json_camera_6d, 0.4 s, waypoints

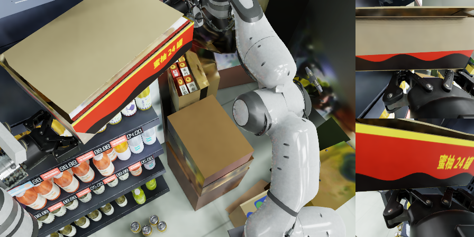R -113 -270 884, -77 61 -21, -64 -69 34, 89. L -264 0 734, 66 -58 49, 75 58 -32, 89. Camera 660, 0 -49 -87
{"right": {"position": [-0.113, -0.270, 0.884], "rotation": [-0.060, -0.392, -0.918, -0.638, -0.693, 0.337], "gripper": 0.089}, "left": {"position": [-0.264, 0.000, 0.734], "rotation": [0.103, -0.571, -0.814, 0.747, 0.585, -0.316], "gripper": 0.089}}

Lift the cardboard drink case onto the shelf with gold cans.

{"right": {"position": [-0.113, -0.268, 0.884], "rotation": [-0.061, -0.393, -0.918, -0.640, -0.690, 0.338], "gripper": 0.088}, "left": {"position": [-0.264, 0.001, 0.734], "rotation": [0.101, -0.571, -0.815, 0.750, 0.582, -0.315], "gripper": 0.089}}
